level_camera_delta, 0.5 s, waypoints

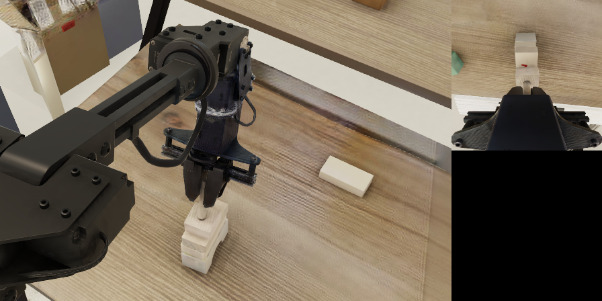R -22 477 335, -13 94 -32, 91 -2 -41, 8. Camera 591, 0 78 63, 100 0 0

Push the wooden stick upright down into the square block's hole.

R502504505501500500492
